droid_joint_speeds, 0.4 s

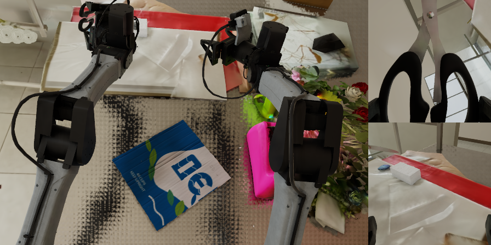R joints -3 135 103 15 -41 -10, 645 -157 180, 76 61 -21, 63 -78 -1, 98. L joints -12 157 139 5 -53 101, 697 216 171, 74 66 -14, -35 20 -92, 85. Camera 10 -3 714, 53 -9 -84, -1 -100 9

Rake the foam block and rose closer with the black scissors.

[0.00, 0.00, 0.00, 0.00, 0.00, 0.00, 0.00, -0.01, 0.16, 0.06, 0.14, -0.05, 0.03, 0.56]
